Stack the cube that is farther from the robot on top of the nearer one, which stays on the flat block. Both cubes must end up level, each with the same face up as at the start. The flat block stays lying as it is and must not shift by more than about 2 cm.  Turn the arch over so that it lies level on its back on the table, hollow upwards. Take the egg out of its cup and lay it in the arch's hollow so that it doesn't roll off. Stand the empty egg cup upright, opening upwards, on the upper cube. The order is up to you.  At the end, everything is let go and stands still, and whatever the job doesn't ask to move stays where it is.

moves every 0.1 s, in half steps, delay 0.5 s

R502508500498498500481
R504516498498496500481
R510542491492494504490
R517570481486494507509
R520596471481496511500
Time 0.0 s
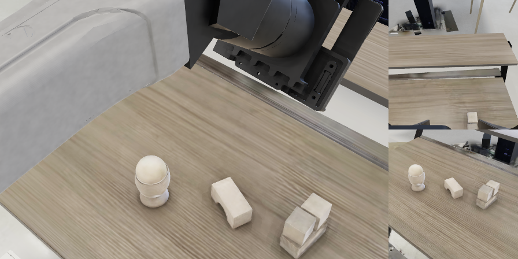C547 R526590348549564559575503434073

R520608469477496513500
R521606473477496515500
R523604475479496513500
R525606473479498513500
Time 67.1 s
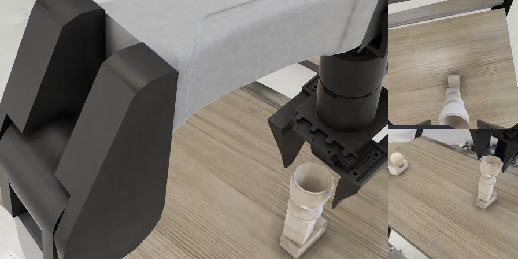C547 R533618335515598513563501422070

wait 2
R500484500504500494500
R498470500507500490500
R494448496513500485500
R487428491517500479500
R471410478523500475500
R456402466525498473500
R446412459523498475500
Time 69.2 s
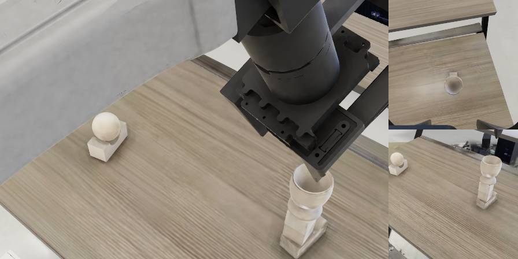C547 R523594327537587531563501422069

hold
hold
hold
hold
hold
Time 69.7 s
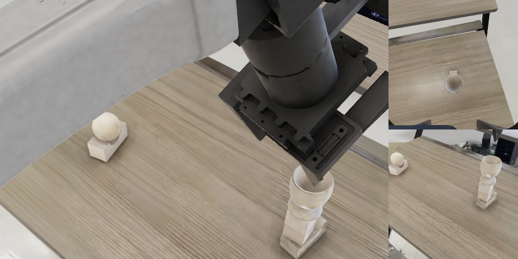C547 R523595326536588531563501422069

hold
hold
hold
hold
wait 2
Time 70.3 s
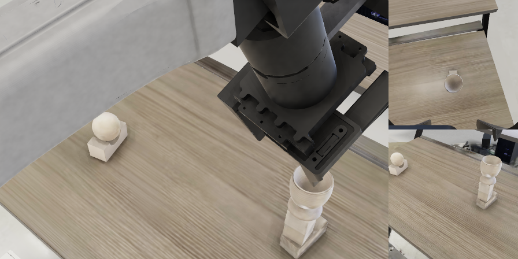C547 R523595326536588531563501423069

done
